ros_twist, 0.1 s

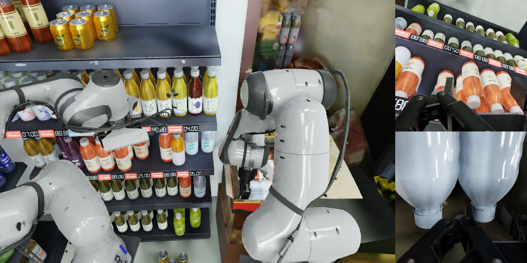R 370 -181 14, -32 3 -95, -94 -14 32, 41. L 299 278 341, 22 14 -97, -53 85 0, 74. Camera -314 -95 1022, 73 12 -68, 17 -99 0

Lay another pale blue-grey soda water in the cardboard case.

right_twist: {linear: {x: 0.018, y: -0.025, z: 0.199}, angular: {x: 0.01, y: -0.26, z: -0.19}}
right_gripper: {position: 0.040}
left_twist: {linear: {x: 0.000, y: 0.000, z: 0.000}, angular: {x: 0.00, y: 0.00, z: 0.00}}
left_gripper: {position: 0.074}
